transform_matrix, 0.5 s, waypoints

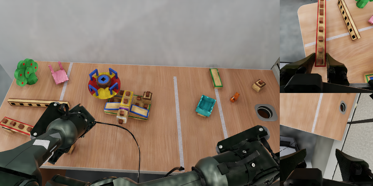R 58 -319 143, 14 -45 -88, 28 -84 47, 85. L 158 230 55, 12 48 -87, 96 -27 -1, 31. Camera -112 -31 712, 58 3 -81, 6 -100 0
right matrix: 0.950 0.279 0.142 0.058 0.313 -0.837 -0.449 -0.319 -0.006 0.471 -0.882 0.143; gripper: 0.085
left matrix: 0.238 0.964 0.121 0.158 0.836 -0.266 0.480 0.230 0.495 -0.013 -0.869 0.055; gripper: 0.031

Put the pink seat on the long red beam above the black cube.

right matrix: 0.950 0.277 0.144 0.058 0.312 -0.837 -0.449 -0.319 -0.004 0.472 -0.882 0.143; gripper: 0.086
left matrix: 0.236 0.963 0.128 0.160 0.838 -0.268 0.475 0.229 0.492 -0.005 -0.871 0.055; gripper: 0.053
